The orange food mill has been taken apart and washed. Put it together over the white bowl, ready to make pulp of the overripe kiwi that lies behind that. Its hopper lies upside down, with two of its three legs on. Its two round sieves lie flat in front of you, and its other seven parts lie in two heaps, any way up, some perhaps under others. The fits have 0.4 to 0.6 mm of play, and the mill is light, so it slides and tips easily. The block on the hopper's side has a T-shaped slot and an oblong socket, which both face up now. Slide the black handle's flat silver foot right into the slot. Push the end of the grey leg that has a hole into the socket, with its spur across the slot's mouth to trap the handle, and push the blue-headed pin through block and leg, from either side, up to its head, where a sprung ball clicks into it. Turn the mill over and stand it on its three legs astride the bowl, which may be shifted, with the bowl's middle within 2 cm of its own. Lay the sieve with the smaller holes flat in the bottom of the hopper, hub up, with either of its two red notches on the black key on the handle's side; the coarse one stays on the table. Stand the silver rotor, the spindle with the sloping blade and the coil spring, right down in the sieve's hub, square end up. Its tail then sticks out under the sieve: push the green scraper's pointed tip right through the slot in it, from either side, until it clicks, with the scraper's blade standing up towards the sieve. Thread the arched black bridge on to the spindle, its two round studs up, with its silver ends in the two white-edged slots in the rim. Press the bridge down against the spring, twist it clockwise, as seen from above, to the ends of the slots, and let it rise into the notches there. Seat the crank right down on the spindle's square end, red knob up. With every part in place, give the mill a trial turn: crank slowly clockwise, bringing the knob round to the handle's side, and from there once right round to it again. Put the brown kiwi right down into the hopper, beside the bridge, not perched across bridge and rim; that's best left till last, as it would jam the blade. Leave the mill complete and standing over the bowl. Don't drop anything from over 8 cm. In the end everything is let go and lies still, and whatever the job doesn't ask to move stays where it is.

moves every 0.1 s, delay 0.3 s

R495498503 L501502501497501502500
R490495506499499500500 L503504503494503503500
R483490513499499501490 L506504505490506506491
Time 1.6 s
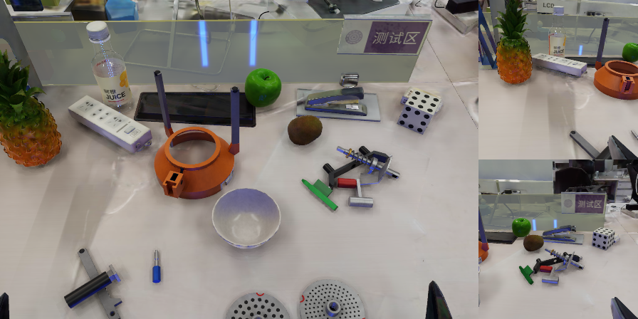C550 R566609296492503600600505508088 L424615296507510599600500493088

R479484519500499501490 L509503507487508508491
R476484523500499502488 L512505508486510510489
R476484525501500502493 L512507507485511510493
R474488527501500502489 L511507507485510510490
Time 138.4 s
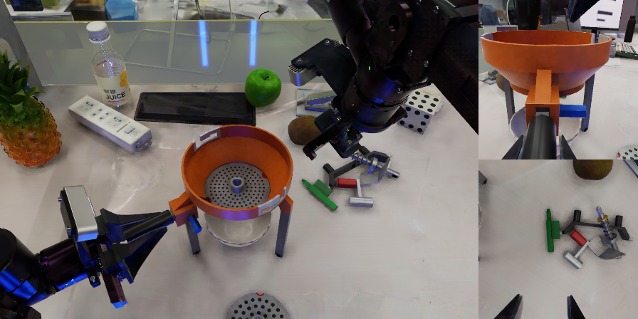C550 R540603345499593536581480555029 L477621324588497547547502412020

R521510521502493492500
R528513525503493490500
R520506518503495493500
R512510519503494491500
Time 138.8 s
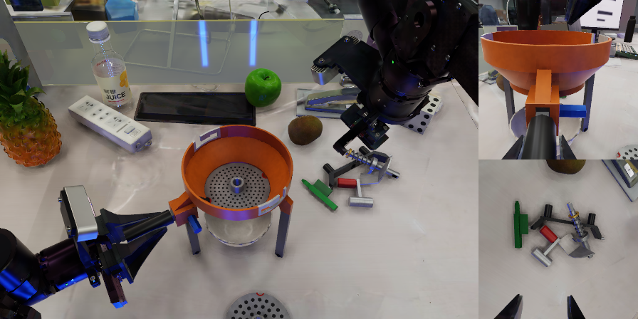C550 R550605351505592538575472559029 L477621324588497547547502412020

R508518523502492489500
R511523528502492487500
R504524527501493488500
R497523526501493488500
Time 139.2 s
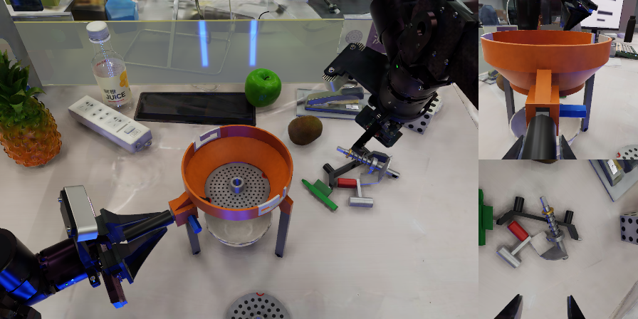C550 R557611358513591540568463563029 L477621324588497547547502412020

R492523523501493489500
R493515516501494492500
R493510512502496494500
R493507511502498495500
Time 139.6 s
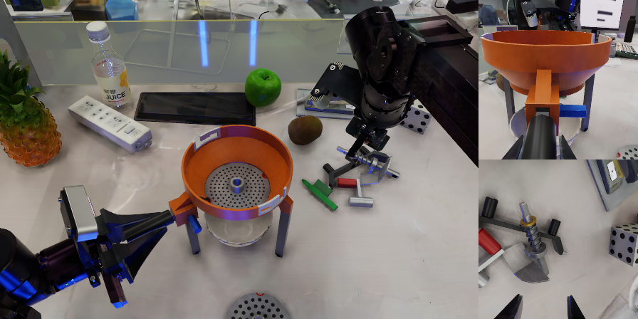C550 R558622367523589540556454569029 L477621324588497547547502412020

R490509510501498496500
R492508508500498496500
R495505506500498497500
R496503505500498497500
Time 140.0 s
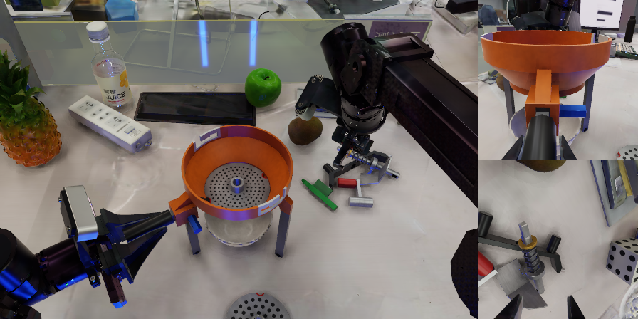C550 R556628371528587541549450571029 L477621324588497547547502412020

R496503504501498498500
R496502503501499498500
R495502504501499498500
R495502505
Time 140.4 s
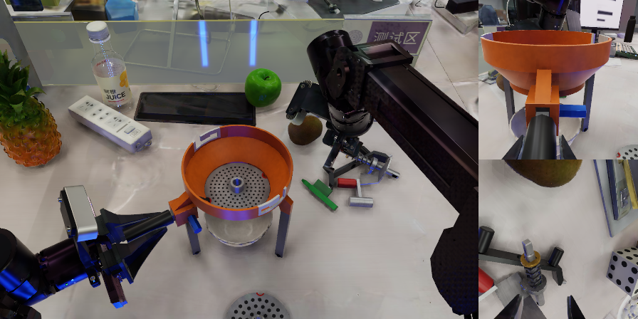C550 R553631373530586541546449573029 L477621324588497547547502412020

R497501503
R499499501
R500497501
R500497501
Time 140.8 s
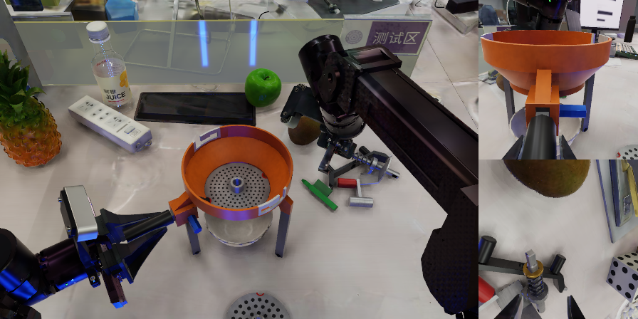C550 R552633373531585542545448573029 L477621324588497547547502412020

R500497501
R500497501
R500497501
R499497501
R499497501
R500498501
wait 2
R502505502500500500505
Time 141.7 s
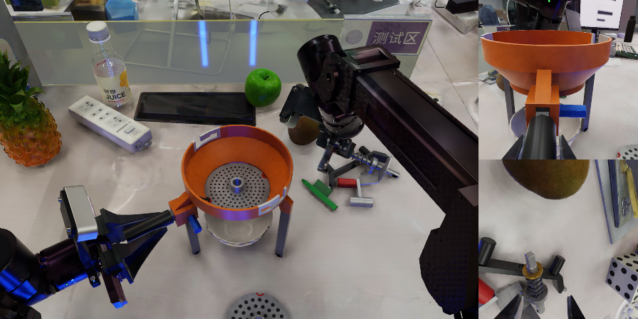C550 R552633374531585542544448573029 L477621324588497547547502412020

R504511503500500500505
R506522506500500500506
R506530507
R504529507
R502525505
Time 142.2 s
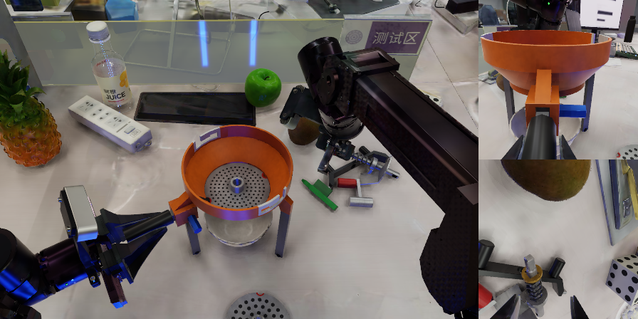C550 R552635374531585542544447573034 L477621324588497547547502412020

R501517505
R502514504
R502511501
R501507500
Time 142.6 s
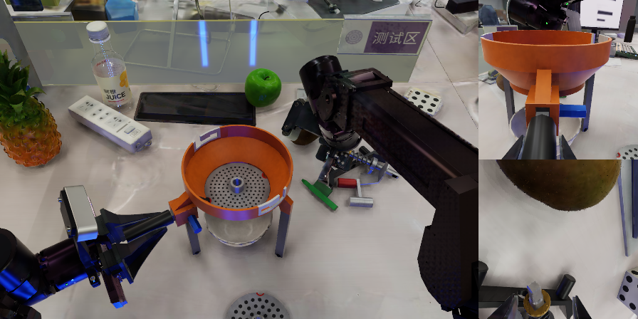C550 R554643376532585543544447573036 L477621324588497547547502412020

R500505500499499501463
R500505500499499501463
R500505500499499501477
R500504500499500501491
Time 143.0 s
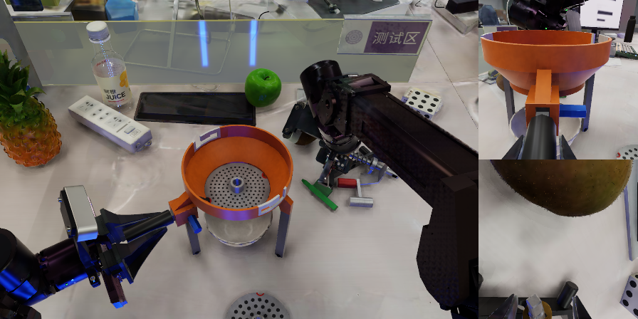C550 R554645377532585543544447573029 L477621324588497547547502412020

R500504500499500501491
R500504499499500500491
R500503499
R500503499
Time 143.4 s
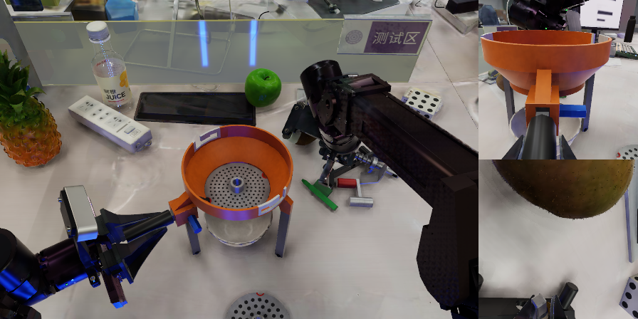C550 R554646377531585543543447573009 L477621324588497547547502412020

R501503498
R501503498
R502500493
R504496489
R504484488
R502471491499500501491
R498451495505502502491
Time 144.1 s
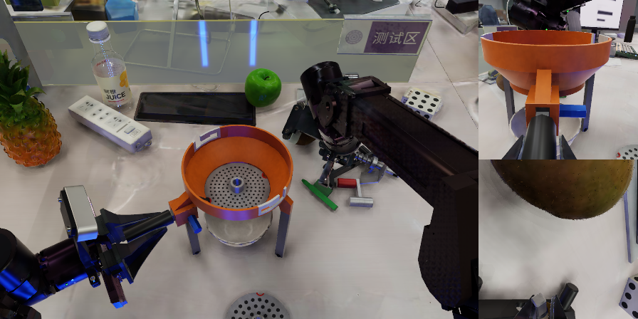C550 R554646377531584544543446573009 L477621324588497547547502412020

R494435498510504504491
R490427497514507506491
R487429493514509507491
R484431491515510509491
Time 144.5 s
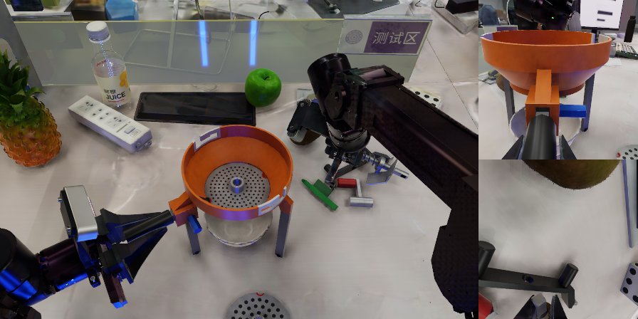C550 R555638373530586542545449573010 L477621324588497547547502412020

R483432489516511510491
R481434487517511512491
R479436485517511513491
R477441484517511514491
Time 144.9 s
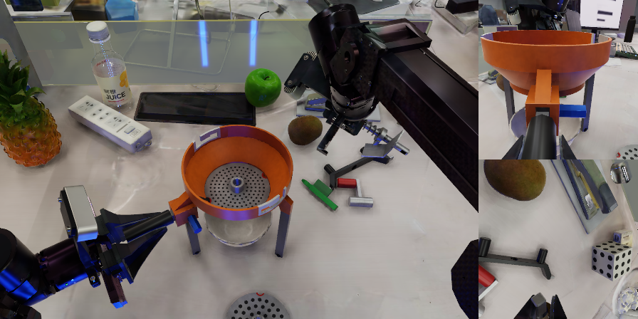C550 R549615371525581552557444560010 L477621324588497547547502412020

R475445483516511515491
R473451482515511516491
R473456480515511517491
R473462480514510517491
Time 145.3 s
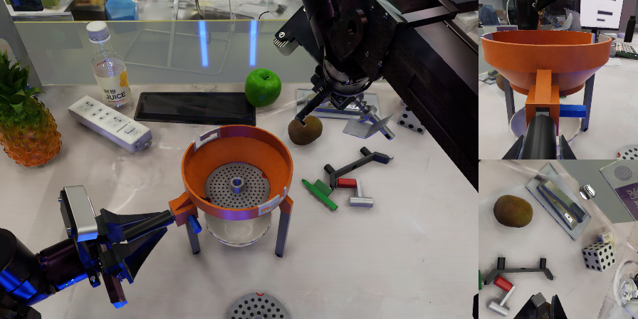C550 R540596366519575563573446542010 L477621324588497547547502412020

R473465482514510517491
R481473488511508513491
R480477486511507513491
R477478484512508515491
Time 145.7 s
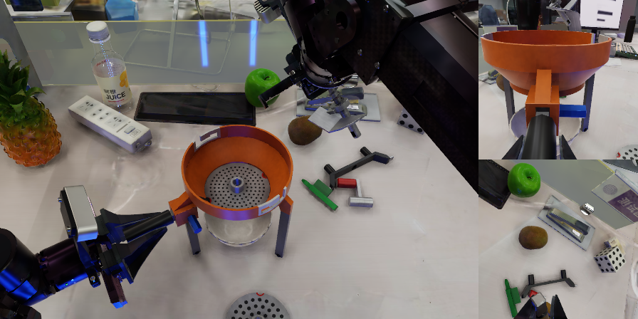C550 R529585359512569572586457527010 L477621324588497547547502412020

R480478487511506513491
R478479486510506515491
R477482484510508517491
R479483485509506514491
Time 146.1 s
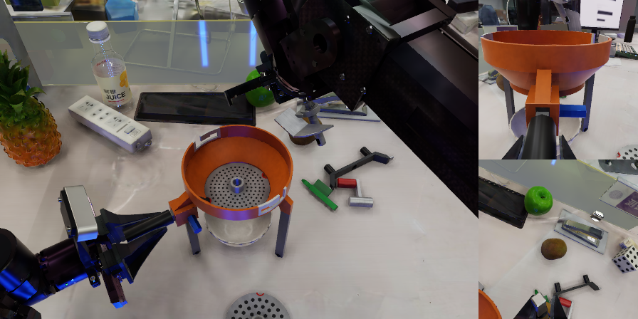C550 R519581354507564577593468518010 L477621324588497547547502412020

R477486485510506515491
R479489486510507515491
R477489487509506515491
R483493491507504512491
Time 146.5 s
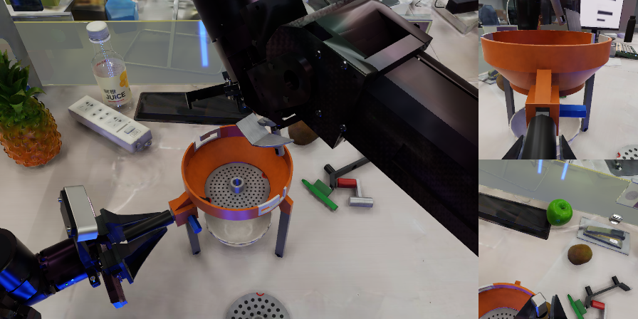C550 R510580348502559580598483511010 L477621324588497547547502412020

R492497494507505509491
R495498496506504507491
R495494497506503506491
R499492499505503504491
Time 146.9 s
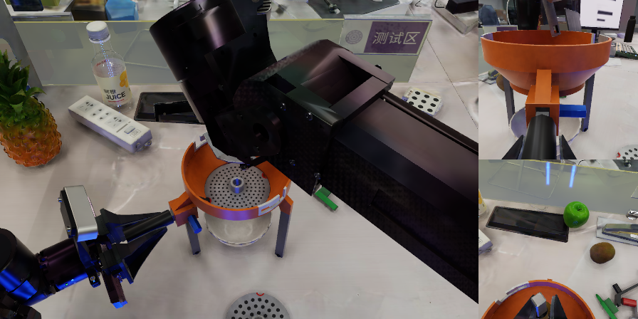C550 R502582344498555583600495506010 L477621324588497547547502412020

R502492500505503503491
R503494500504502502491
R503494500504502502491
R503493501504502503491
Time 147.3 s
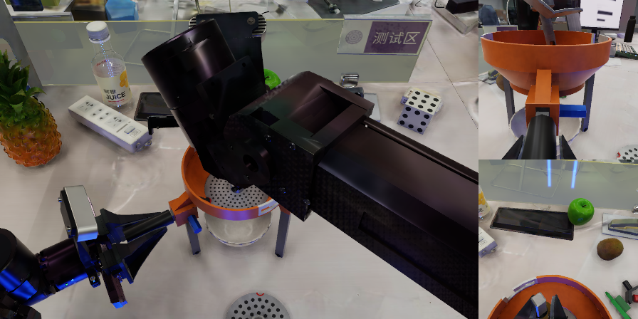C550 R500586343497554584600499504010 L477621324588497547547502412020

R503491501505502503491
R503489501505502503491
R502487501504502502491
R502486501504502502491
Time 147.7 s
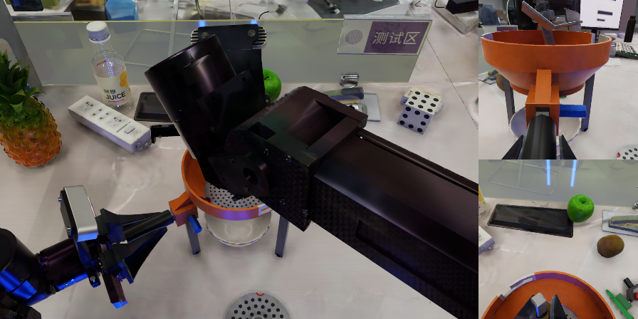C550 R501589343498554584600498504010 L477621324588497547547502412020

R503487500504502502491
R503488500504502502491
R503487500504502502491
R502489501503501501491
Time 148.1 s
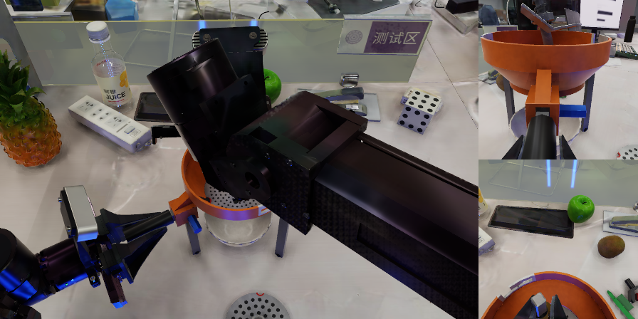C550 R501589343497553585600499504010 L477621324588497547547502412020

R500493500
R500496500
R500498500
hold
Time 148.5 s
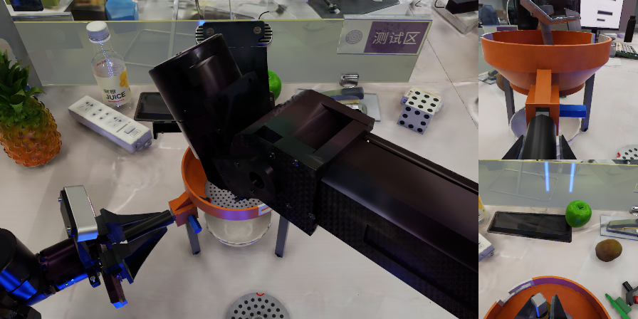C550 R501587343498551586600500502010 L477621324588497547547502412020

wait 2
R500502499501500500491
R500505498
R499508497502500500491
R499509497502499499491
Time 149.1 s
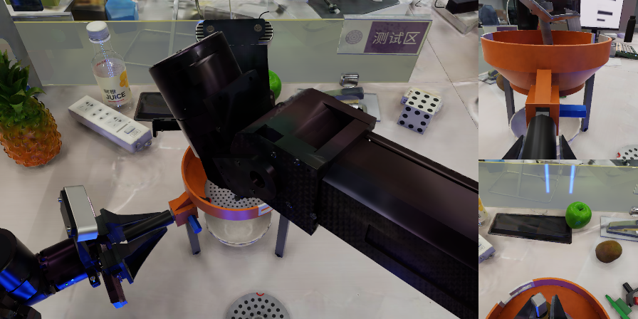C550 R501586343498551586600501502010 L477621324588497547547502412020

R499507498502499499491
R500506499
R500508500
R500507500
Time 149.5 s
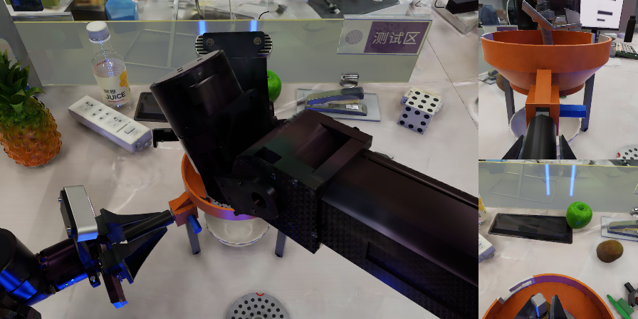C550 R501589342498549587600500503010 L477621324588497547547502412020

R500505500
R500503500
R502503501
R503502503500501500491
